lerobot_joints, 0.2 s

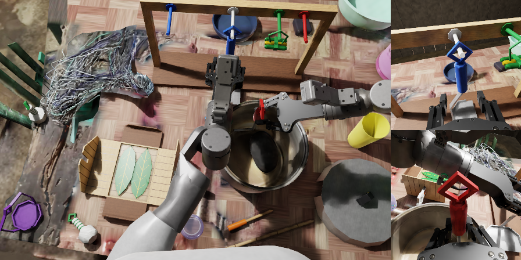R joints 41 52 -59 -73 36 -18 62, 430 -137 243, 6 90 -43, 98 3 19, 22. L joints -14 -10 36 -78 -9 17 28, 573 -68 241, 95 -18 -25, -18 -98 2, 51. Camera 127 20 967, 35 -1 -94, -2 -100 0
{"right_j1.pos": 40.9, "right_j2.pos": 52.4, "right_j3.pos": -58.8, "right_j4.pos": -73.3, "right_j5.pos": 36.0, "right_j6.pos": -18.3, "right_j7.pos": 62.3, "right_grip.pos": 30, "left_j1.pos": -14.1, "left_j2.pos": -10.1, "left_j3.pos": 36.3, "left_j4.pos": -77.9, "left_j5.pos": -8.8, "left_j6.pos": 17.4, "left_j7.pos": 28.5, "left_grip.pos": 70}

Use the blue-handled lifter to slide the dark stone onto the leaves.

{"right_j1.pos": 41.0, "right_j2.pos": 52.4, "right_j3.pos": -58.8, "right_j4.pos": -73.2, "right_j5.pos": 36.0, "right_j6.pos": -18.3, "right_j7.pos": 62.3, "right_grip.pos": 0, "left_j1.pos": -15.3, "left_j2.pos": -9.3, "left_j3.pos": 37.7, "left_j4.pos": -77.1, "left_j5.pos": -9.7, "left_j6.pos": 16.8, "left_j7.pos": 29.2, "left_grip.pos": 69}
